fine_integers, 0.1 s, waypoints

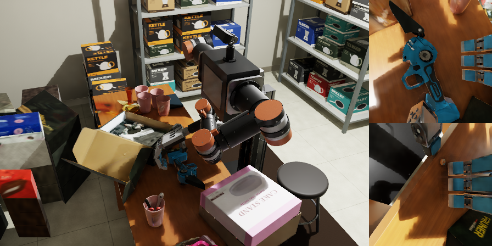R 82 2 4, 34 0 -94, -94 0 -34, 30, tips -99 -65 136, -96 -107 133, -70 -123 129, -45 -140 127. L 344 131 134, -32 25 -91, 93 29 -24, 79, tips -101 54 142, -121 151 144, -91 163 142, -62 177 139. Camera 786 1472 1305, -28 -78 -56, -94 34 0
8187,156,373,-20334,20282,-3597,2994,-9892,-6532,13617,-9646,-10722,13302,-7048,-12297,12940,-4528,-14008,12684,34352,13109,13418,-16588,-21576,-66,7946,-10135,5403,14155,-12143,15051,14407,-9138,16309,14227,-6237,17687,13896

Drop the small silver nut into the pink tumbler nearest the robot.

8227,82,271,-20326,20312,-3644,2218,-9892,-6532,13617,-9406,-10359,13072,-6747,-11802,12614,-4243,-13498,12357,34393,13130,13501,-16585,-21573,-41,8203,-10142,5458,14130,-12045,14898,14401,-9046,16154,14214,-6198,17614,13887
